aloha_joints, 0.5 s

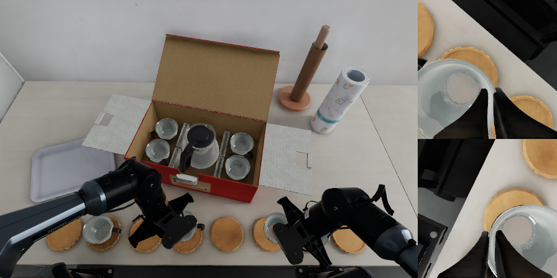R joints 19 64 -27 17 61 -108, 106 -205 89, -11 23 -97, 90 43 0, 6. L joints -45 87 -49 -20 61 105, 121 84 96, -25 -18 -95, -64 77 2, 6. Camera 0 -1 718, 54 -1 -84, -1 -100 1
[-0.793, 1.525, -0.855, -0.350, 1.066, 1.829, 0.06, 0.326, 1.115, -0.465, 0.303, 1.058, -1.882, 0.06]

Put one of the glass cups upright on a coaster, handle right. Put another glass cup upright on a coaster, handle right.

[-0.796, 1.539, -0.853, -0.353, 1.068, 1.840, 0.01, 0.317, 1.138, -0.470, 0.323, 1.063, -1.894, 0.01]
